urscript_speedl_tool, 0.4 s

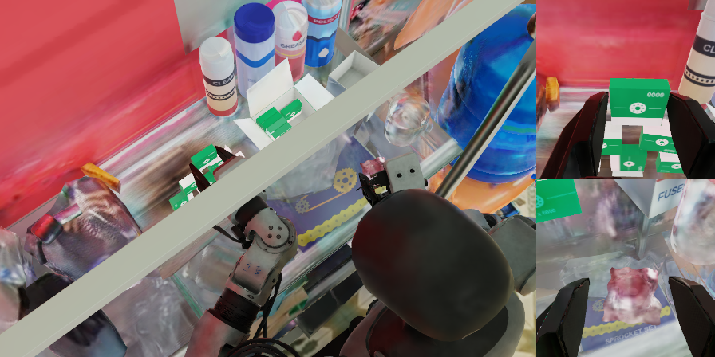R 182 925 405, -29 48 83, 94 0 34, 54. L -91 847 390, -60 14 79, 80 0 61, 40. Camera 959, 0 92 39, 100 0 0

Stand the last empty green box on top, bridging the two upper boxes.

speedl(in_tool([0.000, 0.000, 0.000, 0.00, 0.00, 0.00]), a=5) # right
rq_move(83) # right
speedl(in_tool([-0.006, 0.000, 0.001, 0.00, -0.01, 0.00]), a=5) # left
rq_move(91) # left
